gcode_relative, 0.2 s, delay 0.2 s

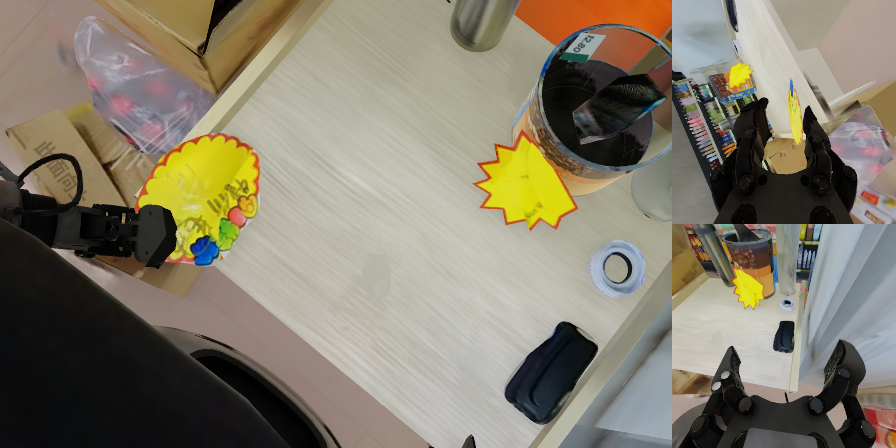R 252 -244 143, 96 14 -26, 15 -99 2, 121. L 193 190 74, 48 -67 -57, -33 46 -82, 43. Camera 210 -40 1023, 12 10 -99, 63 -78 0

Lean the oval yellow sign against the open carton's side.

T2 G91 G1 X1.9 Y-1.1 Z4.3 A-0.4 B0.1 C0.0 S0.0
